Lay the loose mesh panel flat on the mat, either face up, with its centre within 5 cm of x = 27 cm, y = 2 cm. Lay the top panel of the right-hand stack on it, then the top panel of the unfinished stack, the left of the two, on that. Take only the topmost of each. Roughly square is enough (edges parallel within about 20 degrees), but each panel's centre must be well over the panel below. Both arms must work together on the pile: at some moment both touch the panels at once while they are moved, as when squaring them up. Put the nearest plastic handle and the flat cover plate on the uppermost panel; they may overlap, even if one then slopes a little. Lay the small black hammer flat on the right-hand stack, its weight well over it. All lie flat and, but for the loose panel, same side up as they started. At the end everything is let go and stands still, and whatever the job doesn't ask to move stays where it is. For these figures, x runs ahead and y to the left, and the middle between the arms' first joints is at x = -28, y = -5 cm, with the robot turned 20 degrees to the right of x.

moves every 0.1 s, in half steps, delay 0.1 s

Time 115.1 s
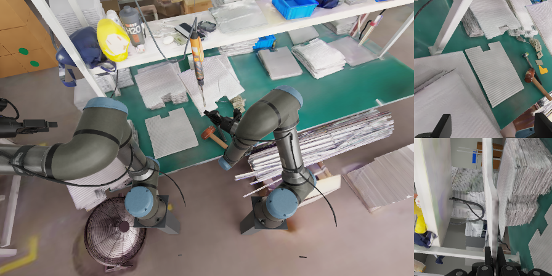C558 R493702425420505560511599507006 L342656370552569549583447487087

R411524427495500503494
R405526407493500505494
R406526393493500505494
R414526382493500507494
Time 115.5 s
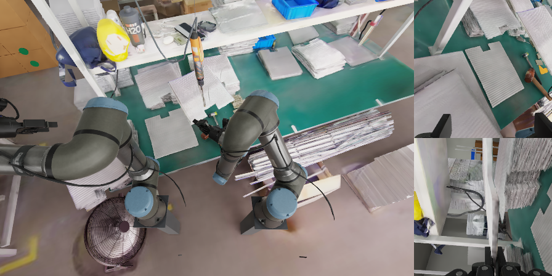C558 R478706412420505560509600504006 L342656370552569549583447487087

R427524379493500507494
R441522378493500505494
R456516385493500505494
R468514397493500505494
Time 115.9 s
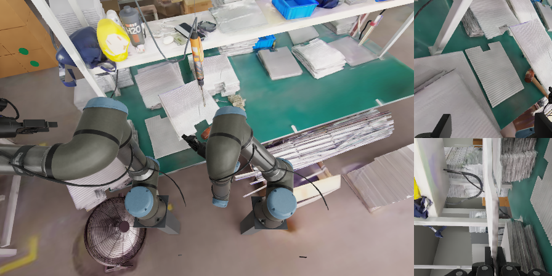C558 R464710387420504560505600499006 L342656370552569549583447487087

R479510414493500505494
R489508436
R496504460
R499502484
